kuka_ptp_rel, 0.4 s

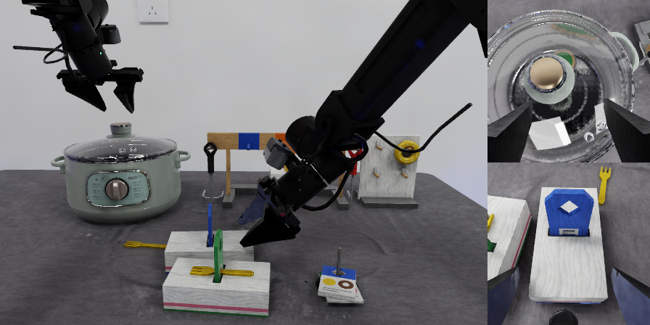R joints 28 114 68 -19 -44 -56, 315 -4 57, -6 76 -65, 100 7 -1, 81. L joints -3 113 115 -57 6 9, 500 262 235, 57 -13 -81, -24 -97 -1, 61. Camera -224 -15 309, 97 3 -25, 3 -100 0

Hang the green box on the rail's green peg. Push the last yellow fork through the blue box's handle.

R: PTP_REL {A1 3.49, A2 -12.14, A3 -6.38, A4 -1.25, A5 6.07, A6 8.18}
R: GRIP(58.4)
L: PTP_REL {A1 -0.83, A2 -0.21, A3 0.33, A4 -8.67, A5 4.67, A6 13.36}
L: GRIP(29.6)
